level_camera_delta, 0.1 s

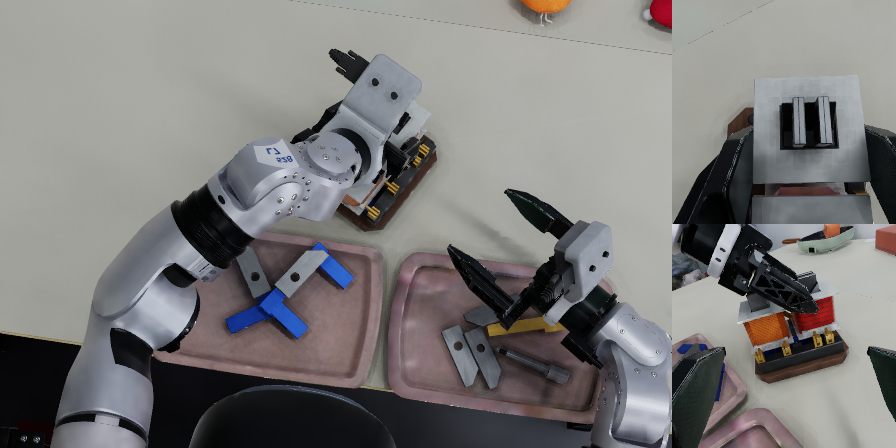R 139 816 205, -72 8 69, 68 25 69, 82. L 50 839 313, 41 73 54, 79 1 -61, 56. Camera 916, 0 97 25, 100 0 0

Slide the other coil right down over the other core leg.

R500500500500500500500 L499504499499500501459
